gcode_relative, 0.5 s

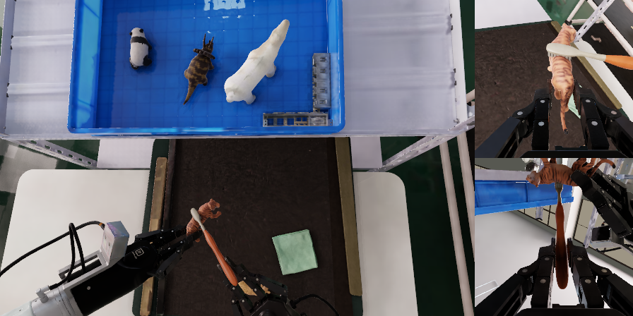R 378 81 327, 70 70 8, -69 71 -14, 13. L 434 166 257, 53 -70 -48, -52 -72 47, 23. Camera 446 8 895, 23 11 -97, 7 -99 -10

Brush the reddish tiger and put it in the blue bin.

T1 G91 G1 X6.6 Y-4.3 Z0.7 A0.1 B0.1 C0.1 S0.0
T2 G91 G1 X0.0 Y0.0 Z0.0 A0.0 B0.0 C0.0 S0.0
